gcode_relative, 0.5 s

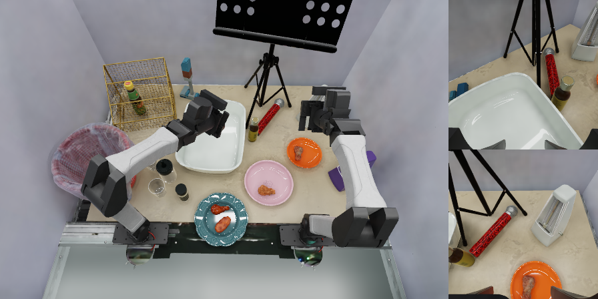R 341 -308 230, 75 1 -67, 0 -100 -1, 74. L 370 30 186, 70 -47 -53, -58 -81 -4, 51. Camera -169 -5 954, 49 1 -87, 1 -100 0

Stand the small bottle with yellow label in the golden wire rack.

T2 G91 G1 X-3.3 Y-53.9 Z-18.7 A0.9 B2.5 C-5.9 S51.6
